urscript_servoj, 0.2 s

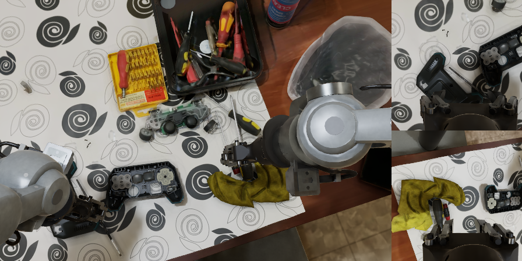R joints 29 28 -85 128 -20 5 -52, 325 -95 107, 12 32 -94, 20 92 34, 42. L joints -56 -63 131 -111 -128 28 -14, 346 206 50, -1 -1 -100, -61 -79 2, 83. Camera 231 11 999, 19 -6 -98, -33 -95 0
servoj([0.4993, 0.4811, -1.4821, 2.2309, -0.3487, 0.0949, -0.9100]) # right
rq_move(135) # right
servoj([-0.9758, -1.1080, 2.2864, -1.9416, -2.2295, 0.4913, -0.2495]) # left
rq_move(18) # left

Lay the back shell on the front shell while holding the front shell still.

rq_move(133) # right
servoj([-0.9898, -1.1000, 2.3211, -1.9389, -2.3775, 0.4357, -0.3054]) # left
rq_move(17) # left
